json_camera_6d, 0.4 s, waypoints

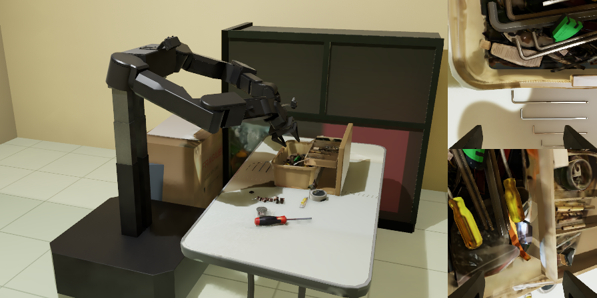R 270 -28 1941, 54 74 40, 81 -32 -50, 58. L 247 -96 2145, 28 93 22, -34 32 -88, 60. Camera 818, 0 -94 -34
{"right": {"position": [0.270, -0.028, 1.941], "rotation": [0.242, -0.588, 0.772, 0.808, -0.318, -0.495], "gripper": 0.058}, "left": {"position": [0.247, -0.096, 2.145], "rotation": [0.896, -0.175, -0.409, -0.342, 0.317, -0.885], "gripper": 0.060}}

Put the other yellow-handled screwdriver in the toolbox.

{"right": {"position": [0.270, -0.030, 1.941], "rotation": [0.237, -0.590, 0.771, 0.809, -0.320, -0.494], "gripper": 0.060}, "left": {"position": [0.248, -0.096, 2.145], "rotation": [0.896, -0.176, -0.408, -0.341, 0.318, -0.885], "gripper": 0.060}}
